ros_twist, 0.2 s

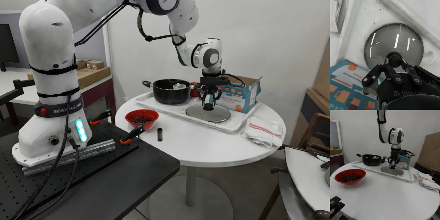R 705 -102 57, 0 -1 -100, -58 82 -1, 46. Camera -217 -611 482, 68 61 -40, 67 -74 0

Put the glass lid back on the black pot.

twist: {linear: {x: -0.035, y: 0.002, z: 0.186}, angular: {x: 0.00, y: 0.00, z: 0.00}}
gripper: {position: 0.006}
